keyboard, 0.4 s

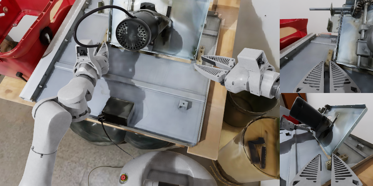R 154 623 408, -65 42 63, 69 0 72, 32. L -206 647 522, 3 45 89, 100 0 -3, 15. Camera 827, -8 90 44, 100 9 0

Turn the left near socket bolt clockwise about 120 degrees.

R> z2 L> r1 q4 x1
